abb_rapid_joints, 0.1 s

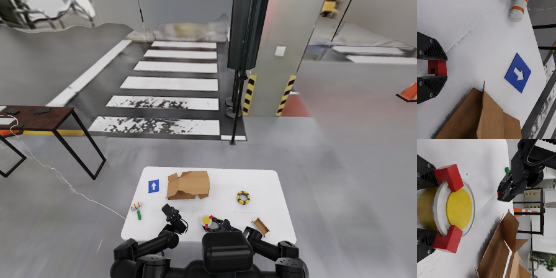R joints -29 -31 82 -71 -35 -22 8, 383 66 19, 40 86 -31, 91 -42 1, 58. L joints -24 49 -71 -99 87 -33 71, 452 334 36, 61 45 -65, 69 -70 16, 25. Camera -52 58 1299, 70 1 -71, 3 -100 2
T_ROB_R: MoveAbsJ [-29.1,-30.7,81.7,-70.5,-34.7,-22.5,8.1], vmax, fine, tool0;
T_ROB_R: g_MoveTo 57.7;
T_ROB_L: MoveAbsJ [-24.0,49.4,-70.5,-99.4,87.1,-33.2,70.9], vmax, fine, tool0;
T_ROB_L: g_MoveTo 25.1;

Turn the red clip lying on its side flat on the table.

T_ROB_R: g_MoveTo 44.7;
T_ROB_L: MoveAbsJ [-23.4,48.5,-74.1,-96.0,78.7,-33.4,70.4], vmax, fine, tool0;
T_ROB_L: g_MoveTo 14.5;
